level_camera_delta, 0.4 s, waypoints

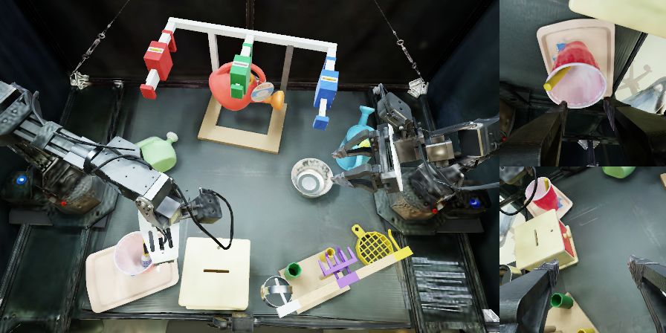R 178 522 266, -86 51 5, 26 33 91, 62. L -182 627 153, -20 98 -7, 28 -1 -96, 33. Camera 840, 2 89 45, 100 -2 0

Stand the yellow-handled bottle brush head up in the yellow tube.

R500500500 L486508507499497505501
